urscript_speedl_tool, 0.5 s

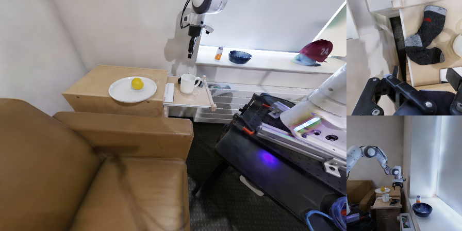R 131 250 808, -1 100 0, -24 0 -97, 88. Camera 421, 4 72 70, 100 -6 0

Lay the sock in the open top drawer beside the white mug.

halt
